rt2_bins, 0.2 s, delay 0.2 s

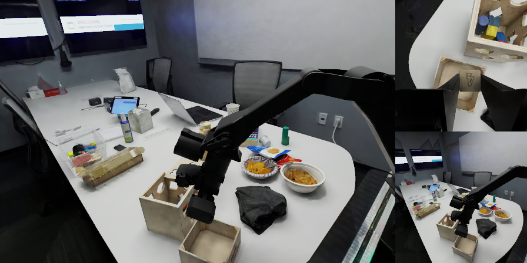R 390 273 148, 29 21 -93, 60 -80 0, 25. Camera 34 534 575, 71 -56 -42, -65 -75 -10

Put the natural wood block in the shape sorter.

0 137 128 134 129 127 121 217
